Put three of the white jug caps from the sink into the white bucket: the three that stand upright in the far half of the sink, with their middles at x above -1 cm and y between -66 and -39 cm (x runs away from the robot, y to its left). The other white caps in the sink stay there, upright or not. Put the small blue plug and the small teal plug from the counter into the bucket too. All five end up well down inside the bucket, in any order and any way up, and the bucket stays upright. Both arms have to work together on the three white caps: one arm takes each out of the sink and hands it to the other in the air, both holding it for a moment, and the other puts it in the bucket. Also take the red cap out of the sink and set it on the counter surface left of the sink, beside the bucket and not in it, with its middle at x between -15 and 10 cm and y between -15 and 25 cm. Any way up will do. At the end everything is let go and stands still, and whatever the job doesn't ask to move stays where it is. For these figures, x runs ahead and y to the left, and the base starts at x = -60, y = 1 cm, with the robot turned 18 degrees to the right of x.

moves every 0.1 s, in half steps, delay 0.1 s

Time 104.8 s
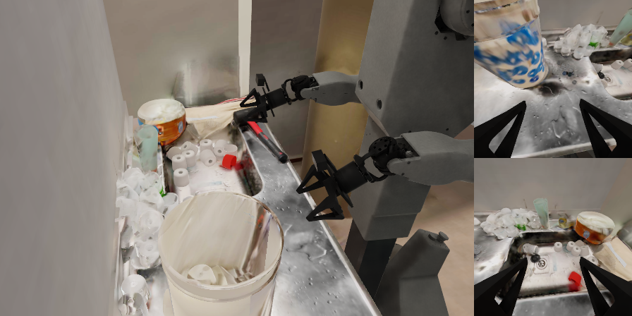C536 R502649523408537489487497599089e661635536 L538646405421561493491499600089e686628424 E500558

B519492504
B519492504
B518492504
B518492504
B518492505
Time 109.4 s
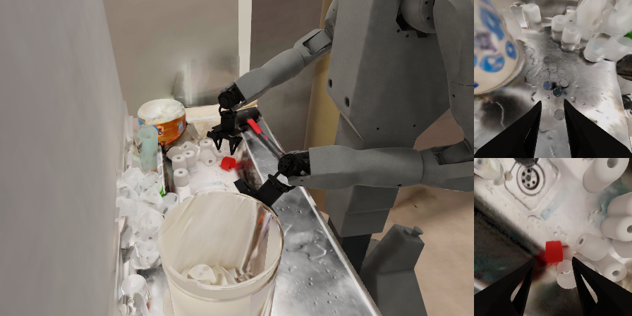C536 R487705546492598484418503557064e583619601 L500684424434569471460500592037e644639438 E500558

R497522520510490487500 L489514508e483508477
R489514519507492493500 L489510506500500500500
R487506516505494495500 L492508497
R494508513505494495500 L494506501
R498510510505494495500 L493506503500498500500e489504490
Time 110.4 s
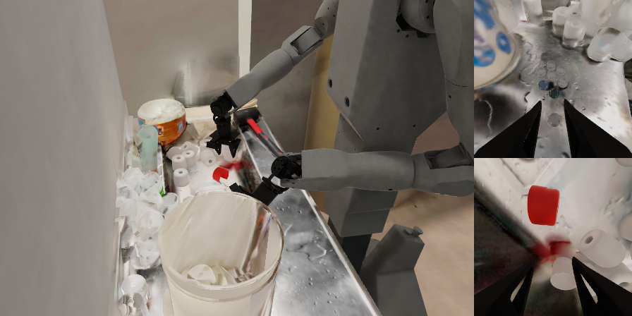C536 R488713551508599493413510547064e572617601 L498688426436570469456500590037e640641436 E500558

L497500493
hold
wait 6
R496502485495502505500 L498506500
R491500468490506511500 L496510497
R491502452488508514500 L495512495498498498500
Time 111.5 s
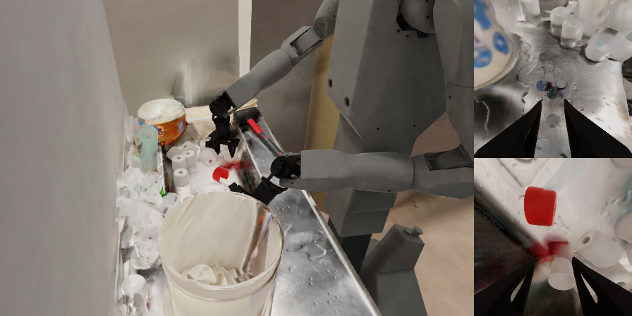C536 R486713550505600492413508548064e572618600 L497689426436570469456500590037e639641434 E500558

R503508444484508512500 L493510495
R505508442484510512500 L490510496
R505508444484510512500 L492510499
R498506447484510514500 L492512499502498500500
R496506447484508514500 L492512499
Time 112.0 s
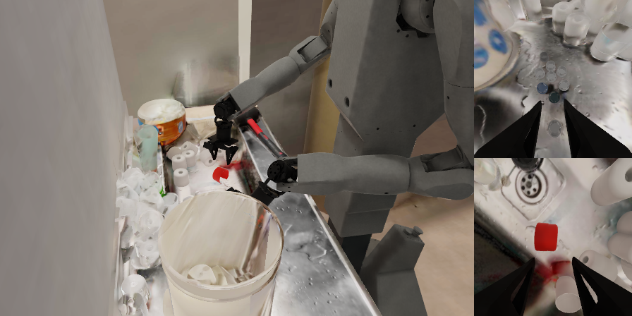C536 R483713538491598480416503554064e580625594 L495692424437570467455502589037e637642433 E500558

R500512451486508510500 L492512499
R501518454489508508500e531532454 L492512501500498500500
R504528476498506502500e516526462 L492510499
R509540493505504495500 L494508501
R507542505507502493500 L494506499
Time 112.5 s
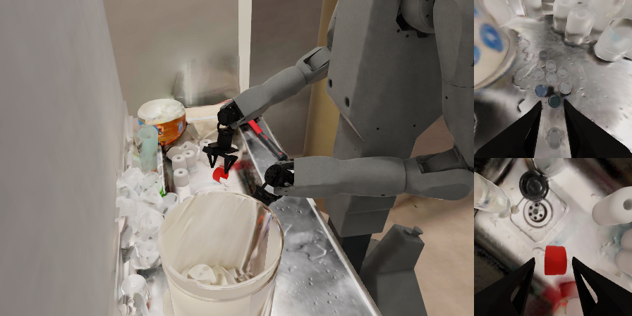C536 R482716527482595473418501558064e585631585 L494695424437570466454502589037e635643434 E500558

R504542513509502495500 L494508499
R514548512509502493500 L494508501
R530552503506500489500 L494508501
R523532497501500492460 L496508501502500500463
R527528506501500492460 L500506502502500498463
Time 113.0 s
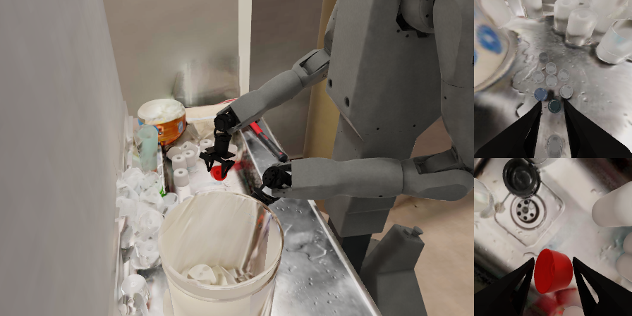C536 R478721528482596477419499558059e582633581 L492695422437569465454502589030e633643433 E500558

R525522510503502494460 L503506505502500498477
R509506506502502498468 L503506507502500498480
R503502505500500498484 L503506507502500498480
L503506507502500498480
L503506507
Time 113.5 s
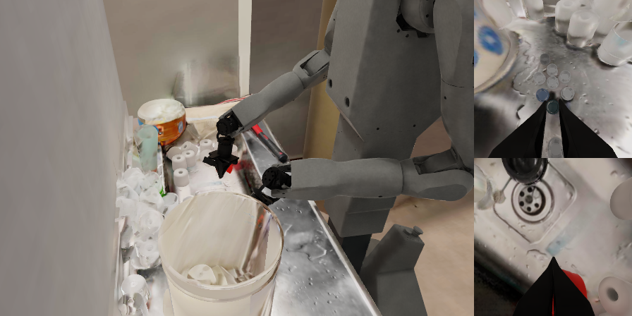C536 R483725528486597478419502558000e583633581 L492695422437569465453501588021e633643433 E500558

L503504507
R498492500500500502500 L501482504502510502490
R498484500497500504500 L499460504501520504490
R500476498 L501434492497526508490
R501476504495500503500 L503420482494526511490
R503480505 L501426484496524512490
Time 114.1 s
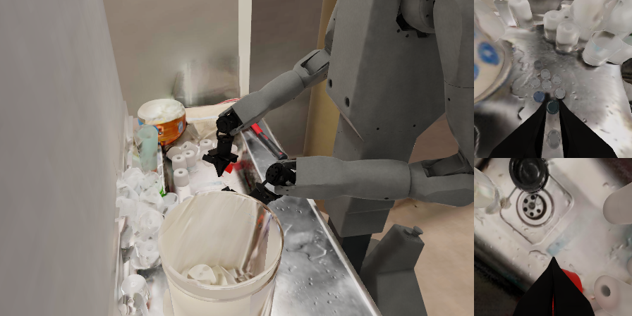C536 R482721527484596476418501558000e583633582 L491688424431568476466498594021e636643426 E500558

R506478501493502503500 L503428484496524510490
R505474495493500503500e522500501 L504424488497526508490
R507472495493500503500 L504418486496524510490
R508472489493500505500 L503418482496524512490
R509470481491500505500 L504420485496526510490
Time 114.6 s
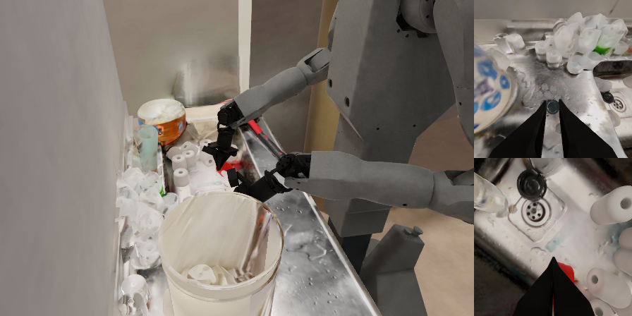C536 R481714528481594472419500558000e587632584 L492671422423563493488496599021e640640408 E500558

R509472483491500505500 L503420480496526510490
R506472485491500505500 L501416482496524512490
R507472483491500507500 L502418486496524512490
R507472481489500506500 L504418488496526510490e492462396
R509474479489500504500 L504418486496526510490e487456391
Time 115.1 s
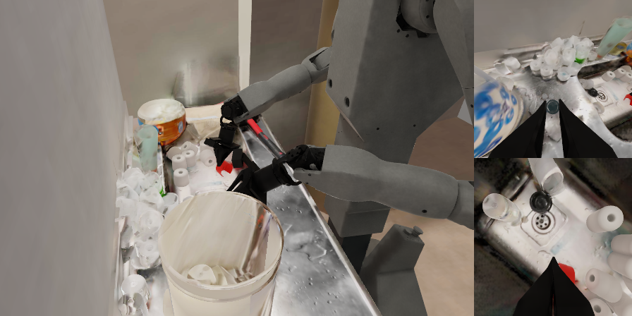C536 R481706524476591466418500558000e591631585 L493653420419558511510495599021e641634388 E500558

R509474479491500505500 L503414484496528512490e485450390
R508474477491500507500 L499408482496526514490
R508472477489500506500 L499414482494526511490
R510474477489500504500 L501420484494528509490
R509474479491500505500 L501426484495526507490e475434405
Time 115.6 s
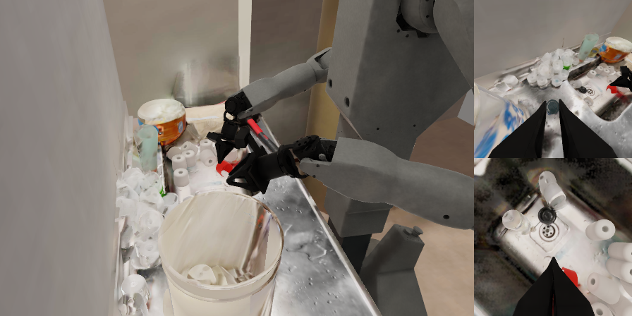C536 R482699519471586459418500558000e596632585 L494635417421553531534496594021e638623366 E500558

R508472477491498507500 L495430467491526505490e466418393
R510468475489498506500 L496432459488532500490
R509474481491500505500 L494442459488526500490e466412408
R509474481491498505500 L489454444485526496490e458398404
R508470475491498505500 L486468433481528491490
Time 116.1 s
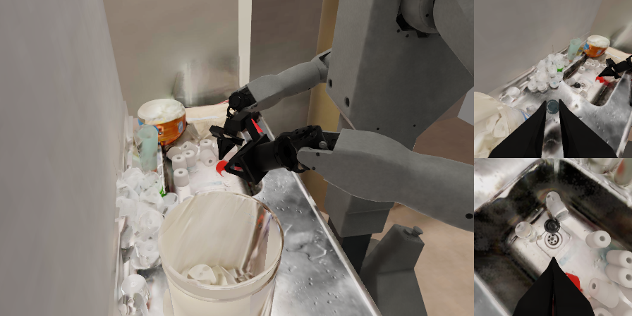C536 R484692514467581452418500557000e599632584 L494622410429555545553499585021e631606345 E500558

R507474481493498505500e516504490 L485476439483520491490e459400425
R507472479491498505500 L483478428480520489490e455390428
R512470476489498504500 L484484425478522486490
R511476480493496503500 L484488435480518489490e459406451
R509476481493496503500 L481488430479516491490e458414459
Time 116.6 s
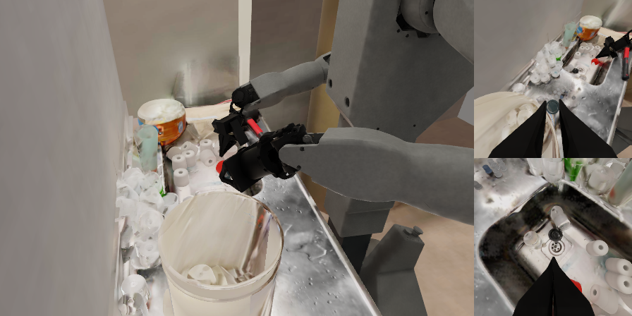C536 R485685509464576446417499555000e602632583 L492619396446568550568500573021e622585329 E500558

R507472479493496503500 L481486428480520489490
R509476481493496503500 L479484438483516491490
R508482487493498503500 L477482440483516491490e465468488
R507488491 L480482444485516492490
R507490491496498499500 L482484447485514494490
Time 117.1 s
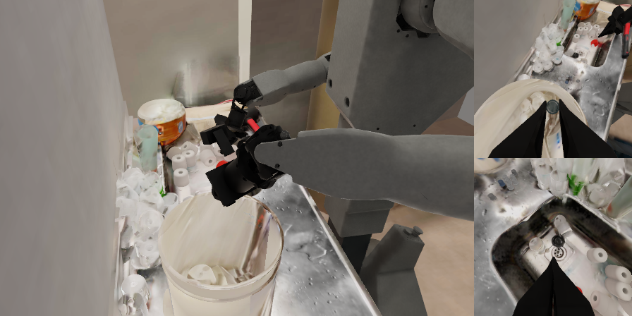C536 R485679505463573442415499553000e603632583 L490619383461578548578500563021e614573323 E500558

R506488489 L482482450486512496490
R505492493498498502500 L483482467490508498490
R503494494 L489488480494506499490
R505496497 L494494485494506499490
R505496497498500500500 L494498487494506499490
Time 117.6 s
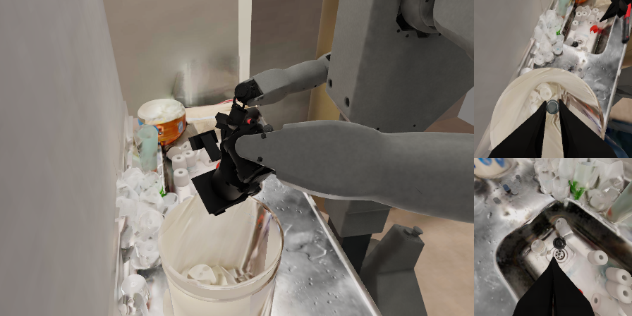C536 R486677504463571441415499552000e604632583 L487617374470584545582500557021e609571323 E500558

R505496495 L494496489496506499490
R505496495498498500500 L494494489496506499490
R505496495 L494496487494506499490
R503498496 L493496491496504501490
R502498498 L494496499e496490497
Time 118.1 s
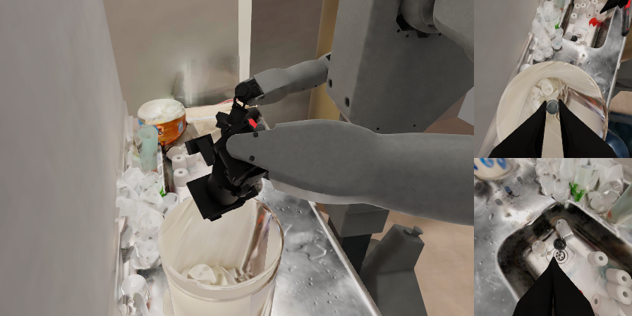C536 R486676503463571440414499552000e604632583 L487617370474586543584499554021e607571323 E500558

Le501490496
hold
L498494498
L498494498
hold
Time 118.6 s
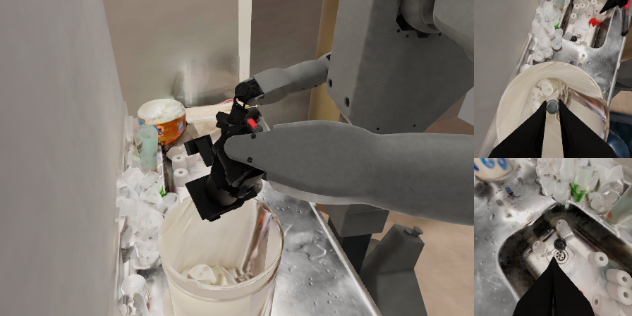C536 R486676503463571440414499551000e604632583 L486617370474586544585498553021e606571323 E500558

hold
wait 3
R498518514503502496540
R493534529507502493540
R491550547511504492540
R487556557514504490535
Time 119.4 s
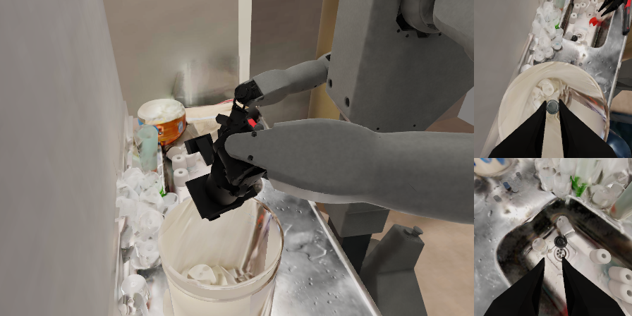C536 R487680505465573441415501552036e604632583 L486617370474586543585499553021e606570323 E500558

R486548550511504492522
R486548552513504492510
R488550553516504490500
R490550551514504490500
R490550553513504492500
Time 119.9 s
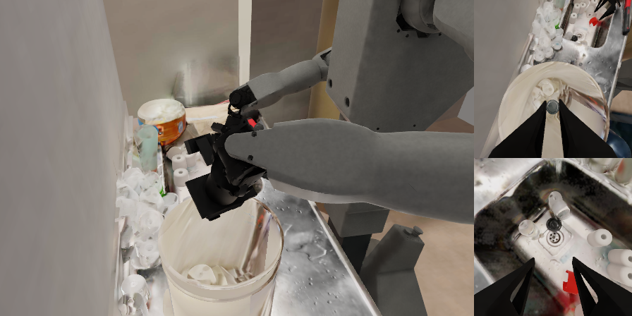C536 R485693518470581450417503555064e600630586 L486617370474586543585499553021e606570323 E500558

R491552555516504490500
R494550554516502490500
R492544549513502492500
R493538545511504494500
R496534540511504494500
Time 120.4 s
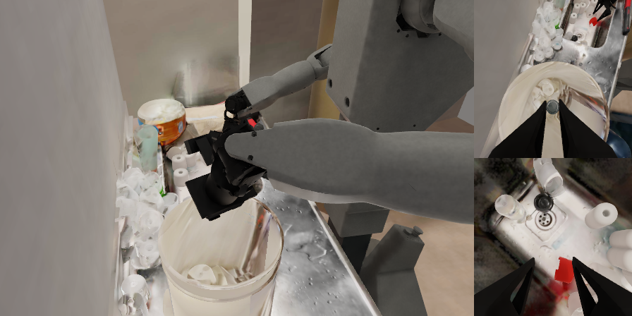C536 R484705530475588460418504558064e596629588 L486617370474586543585499553021e606570323 E500558

R497528530509502493500
R496520524507500495500
R492512523507502497500
R493510521506502499500
R496512515
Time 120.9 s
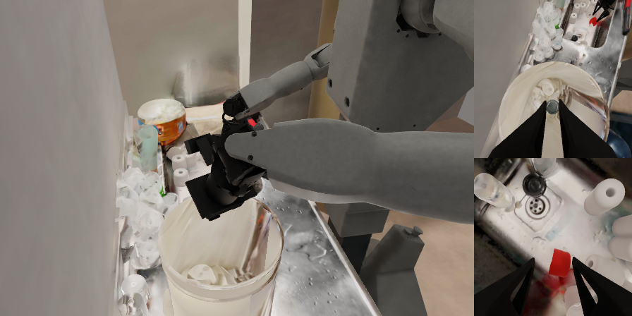C536 R484710536479591465420504559064e594629589 L486617370474586543585499553021e606570323 E500558

R497512516504500499500
R497512516507500497500
R496510515506500499500
R494506513
R494504509
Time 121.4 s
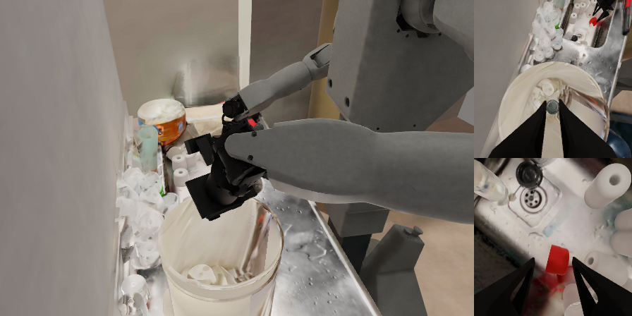C536 R485713538481593468420504560064e593629589 L486617370474586543585499553021e606570323 E500558

R495502507
R495500505
R495500505
R495500505
R495498503
hold
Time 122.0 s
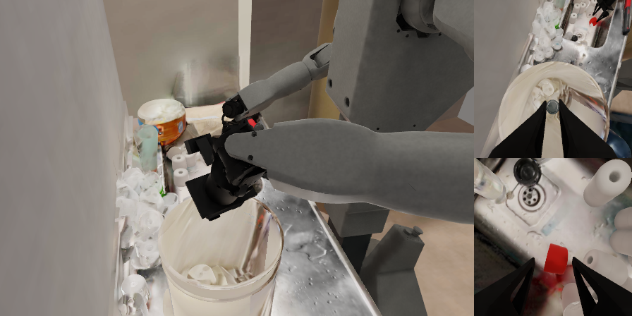C536 R484714539481593468420504560064e593629589 L486617370474586543585499553021e606570323 E500558

hold
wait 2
R498500500500510498500
R498500502500518498500
R498500500500524500500
R505502495498524500500
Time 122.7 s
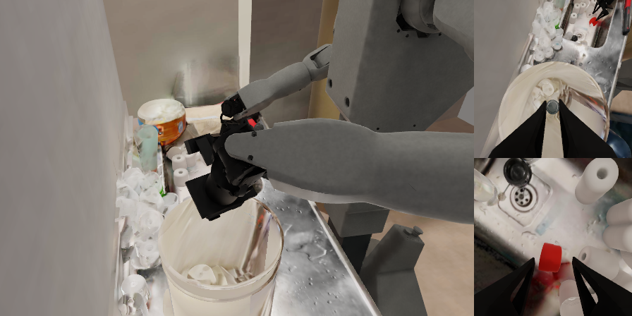C536 R482713541478593472425502566064e593630587 L486617370474586543585499553021e606570323 E500558

R513508492498524498500
R513510494499524496500
R509522493499516496500
R509538493501508494500
R509544497503502494500
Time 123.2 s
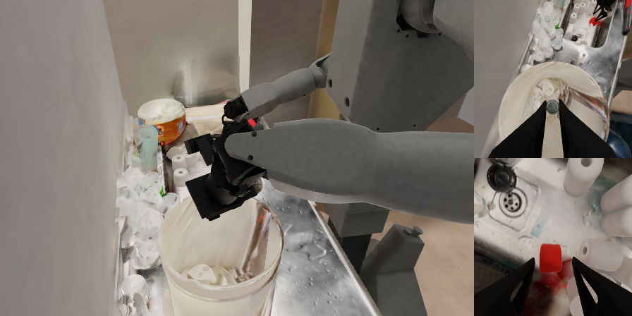C536 R483716542475594477437502578064e598634579 L486617370474586543585499553021e606570323 E500558

R503540496503500496500
R499532496
R496530497500502498500
R501518496500500498460
R501506494500500498460
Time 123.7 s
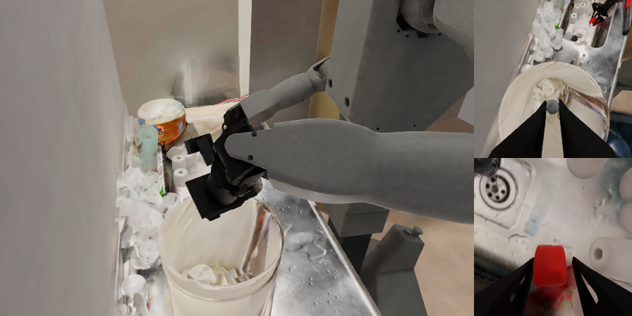C536 R485724542478595479438503579058e596636576 L486617370474586543585499553021e606570323 E500558

R499500496500500500460
R498500498500500500460
R501500496500500500460
R499474494497500504490
R497450493495500505490
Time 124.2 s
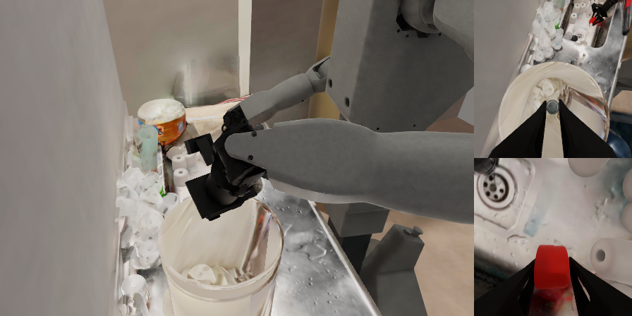C536 R484724541478595479438503578052e596636576 L486617370474586543585499553021e606570323 E500558

R499420484490500513490
R503408478487502518490e556494505
R515406458482500523490e571498489
R522414439478500525490
R528418425478496523490
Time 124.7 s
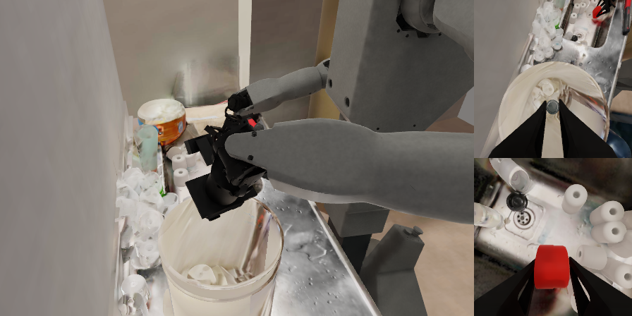C536 R482702536462588470438500578052e605635577 L486617370474586543585499553020e606570323 E500558

R528416427478494521490
R520412438482488522490
R517410446485486520490
R517430456488486514490
R514444466490488511490
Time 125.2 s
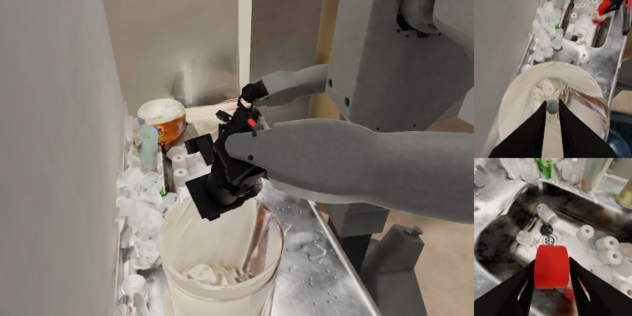C536 R487681518451573453431500572052e617634575 L486617370474586543585499553020e606570323 E500558

R508476485497494506490
R505494497
hold
R504502503
R504502503
hold
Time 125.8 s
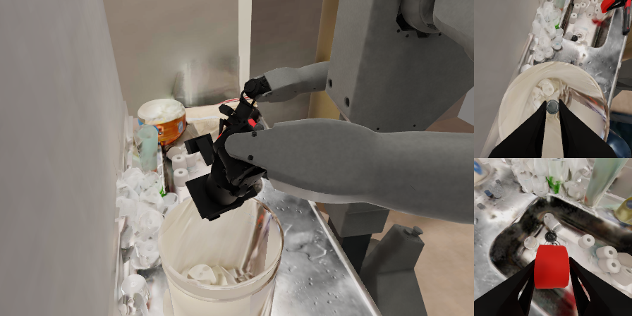C536 R488676515450570449428499569052e618633576 L486617370474586543585499553020e606570323 E500558

hold
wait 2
R510500477500496498490 L505524495494502497490
R518502452500490498490 L509546491489504494490
R523500433500486500490 L513564492485506490490
R521496428500486500490 L513570494485506490490
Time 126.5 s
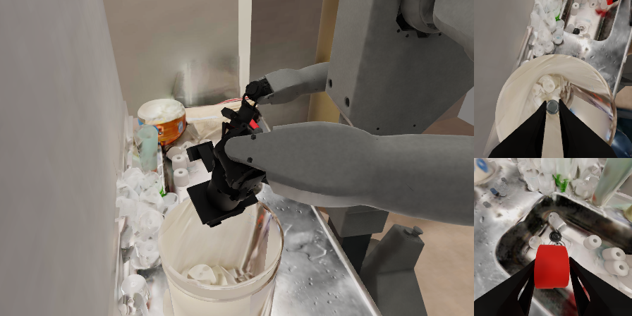C536 R491677509454571447425501566052e618633576 L488622368477590538586501551020e606571323 E500558

R519494434500486502490 L509566493485506492490
R519494432500486502490 L511564492485504492490
R521496432500486500490 L510568489483504491490
R521496430500486500490 L511570492483506489490
R519496432500486500490 L509570491483506489490
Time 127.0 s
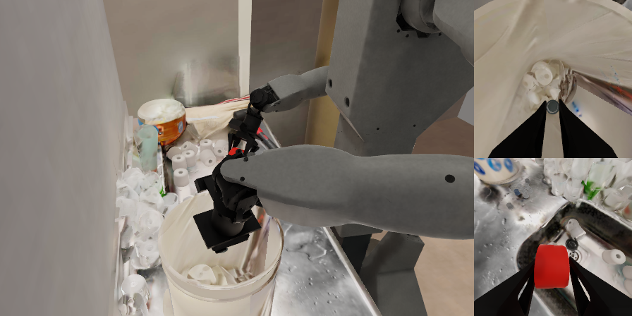C536 R498677492461571441417501556052e615634574 L491640365486596524589501546020e603576325 E500558

R519496430500486500490 L506566491483506491490
R519496430500484502490 L504566490483506491490
R517496430500486502490 L502566490483506491490
R517496430500486500490 L500566490483506491490
R520496428500486500490 L497564491481508491490
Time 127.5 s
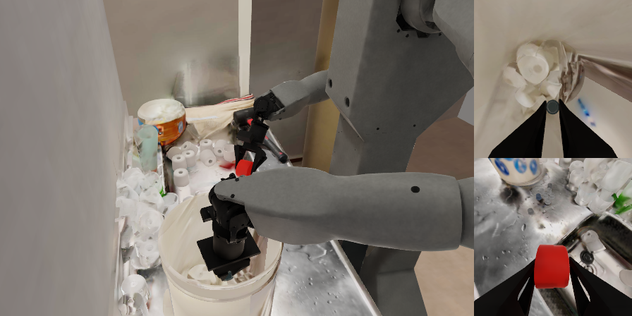C536 R505678475469571437410501544052e611637571 L494657362495600508592501540020e599583328 E500558

R518496428500486500490 L495556493483508491490
R517496430500486500490 L495548495487506494490
R517496430500486500490 L495544493487504494490
R517498430500486502490e480516458 L497536493488504496490
R517500430502488502490e483516453 L496532497490504496490e489528517
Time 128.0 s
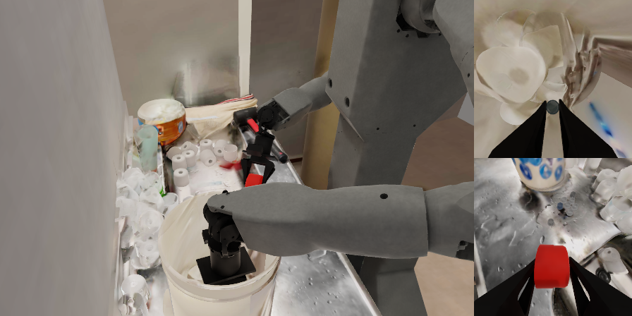C536 R512678457479572434405501532052e605640565 L494670358502600493594501534020e593589332 E500558

R520502426500488500490 L498530498492504497490e491526517
R522512427500490498490 L500522502496502497524
R512526437 L505514505501500496524
R514534439502498500490 L504506503500500498521
R517540442502498498490 L502504500500500500505
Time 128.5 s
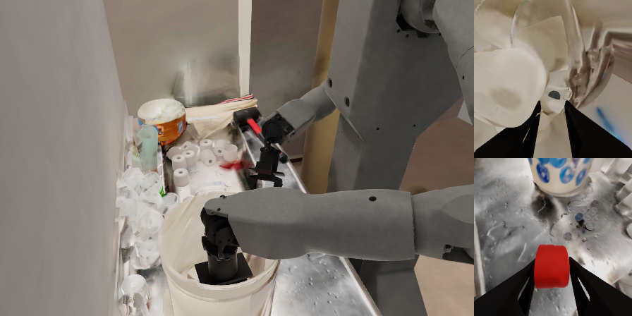C536 R518683441484573433403501524052e602643556 L493674358503599489595501532041e592592334 E500558

R517542444 L502504502
R501534466e511506455 L503478507508496501500
R499530484502500500490e513504468 L502454514517492505500
R497514493502500500522 L500432514521490509500
R503504496500500500522 L503428507520490511500
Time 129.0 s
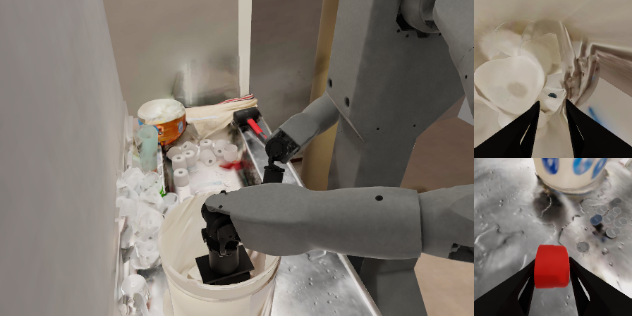C536 R520692433485574435403501523052e603644547 L493669361501600498594500535043e594590333 E500558

R500500498500500500520 L507430509521490509500
L508436513519492507500e532482487
L504436515519492507500e528486490
Re510500487 L503438521521492507500
Re512500488 L506462513514496504500
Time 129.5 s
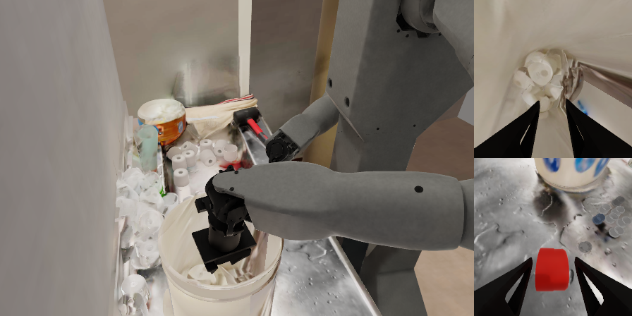C536 R520692433485574435403501523072e604644546 L491649365491598517590501543043e600585329 E500558

R502484500 L503462509511496506500
R505470505496500499500 L495444517515494508500
R502460511 L494432525519494509500
R502476512 L496454510511496506500
R484464538498510502500 L495442521517492509500
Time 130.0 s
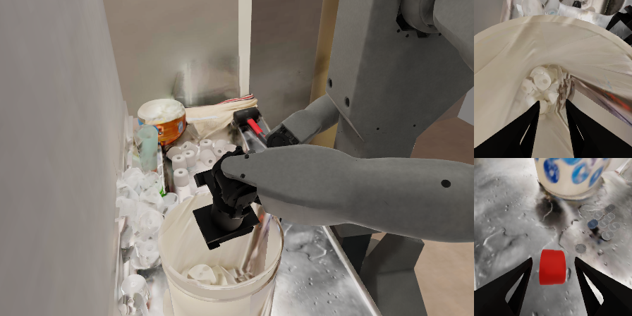C536 R521686433484573433403500523072e606644546 L490635369483594530588501547043e604581326 E500558

R466444561495518503500e543492509 L492418539524488514500
R458458570495524503500e551492500 L500430551524488514500
R462488561498524500500 L505460545518488513500
R466502551498524498500 L513480549519488509500
R459500552496524499500 L519498560519486509500
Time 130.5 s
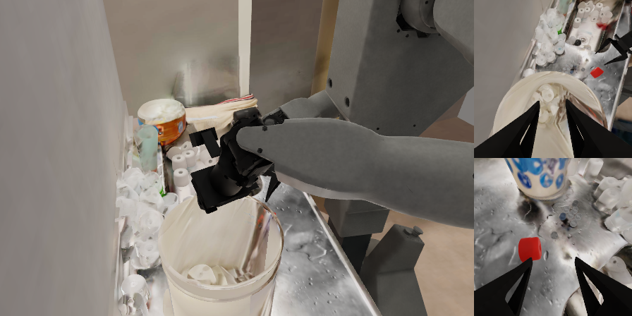C536 R511679447472571435408499539072e613643547 L486617377466584543582504557043e609580326 E500558

R451498555498526502500 L518506564517484511500
R453500555498526502500e532498463 L520508568517484511500
R457498552496524501500e531498456 L523512572519484511500
R458500550496526499500 L525516575519484511500e542548529
R457502552498526500500 L523516571519484511500e540542529
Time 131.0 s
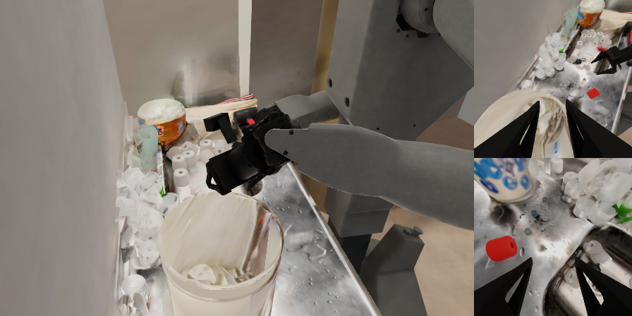C536 R499678461457569441419500559072e619642541 L489616391450572547572505569043e618591332 E500558

R453500555498526502500 L522512564514486512500
R455502556498524502500 L516510563516484513500
R457504554498524500500 L518514568519484511500
R455504554496524499500 L517522561517480511500e537556550
R453502553496526501500 L515532557513478508500e537548548
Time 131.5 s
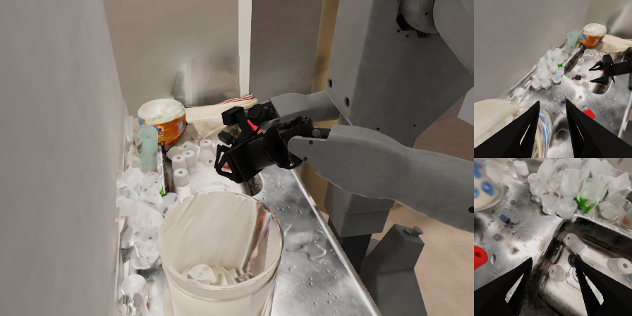C536 R487678476444567451434500575072e620642534 L492618406434560546560504580043e627605343 E500558

R453504555498526502500 L518538555511480506500
R453506551498524500500 L510546542510478504500
R451510553498524500500 L509560536510476500500
R449512555498526500500 L507566530507474497500e525544559
R453518551498524500500e474506488 L505570519505474493500e517534547
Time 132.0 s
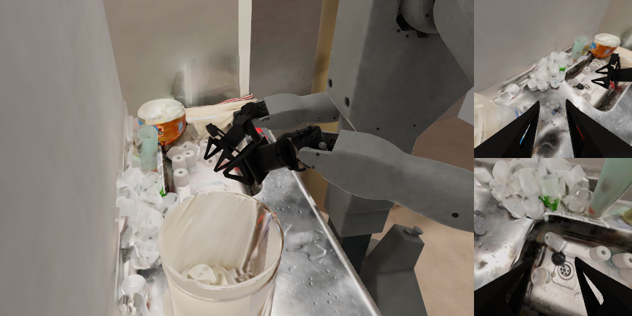C536 R475680490434566464453501588072e618643526 L494630416423554535542501591043e635618357 E500558

R458522546498522500500e472506498 L503574509502478490500
R459526552500520498500 L498574498500478490500
R471518542500516498500 L500552502501486494500
R472522536500516498500 L503556507501486492500
R471530532498516498500e473504504 L500566498498480489500e499520530
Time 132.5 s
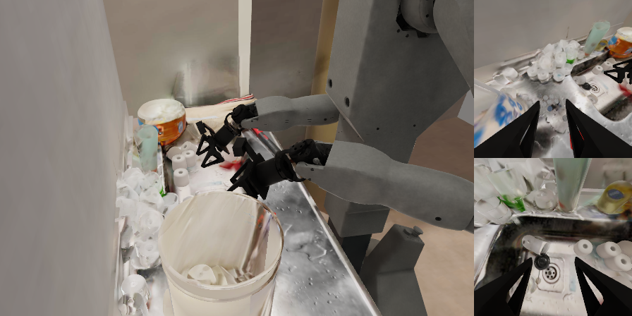C536 R466685503430567477470501595072e612644523 L494646418422559522525498597043e637626368 E500558

R465540541499520496500e466506509 L499578496500478488500e496524538
R473526540503512496500 L501554506502488490500
R475528543505514497500 L495548495499484494500
R473538540503516496500 L494558497499480492500
R472550538501518494500e465504505 L496578497500478490500e493524545
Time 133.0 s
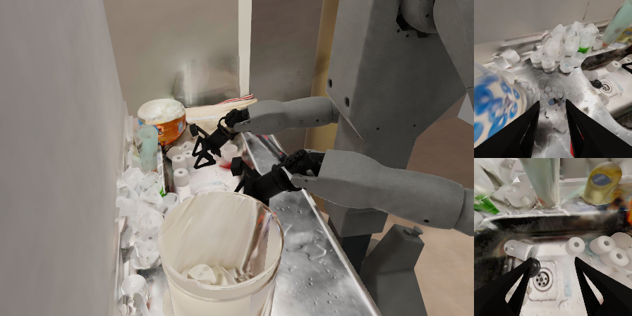C536 R459693511429569487483502599072e606645523 L495661417425565508509499600043e638630376 E500558

R480534525501512496500e475504518 L501556508501486492500e490514523
R479532529500508498500 L498550502499488492500
R480538537503512496500 L494550489497482493500
R482542536503512494500 L494556497499482494500
R485532520501508496500e475502514 L499548506503486494500
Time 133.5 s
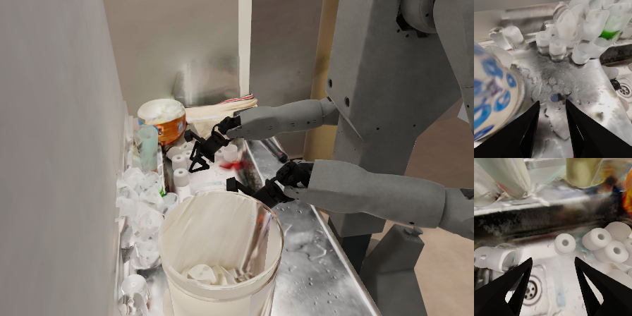C536 R455704520431572496496501600072e599645523 L494676416429571496494500600043e636635385 E500558

R488522510500506498500e482502522 L499534504501492494500e490508513
R490518515502504498500 L500526500501492496500e489504502
R490516525502506498500 L496520497498494498500
R491514517 L497520495498494498500
R492510511500504500500e491502519 L498518500500494498500
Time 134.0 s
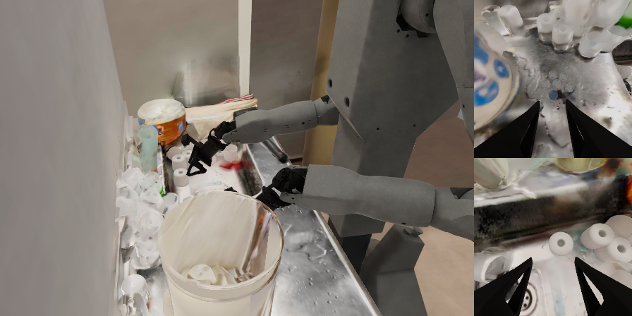C536 R452709522433574500501501600072e595646525 L495684416433573491487500599043e635637390 E500558

R494510509e493502521 L498514502
R494510515502502500500 L500516500500496498500e492502501
R494510515 L498516498498494498500
R494508509500502498500 L498512500
R497504508 L498506500
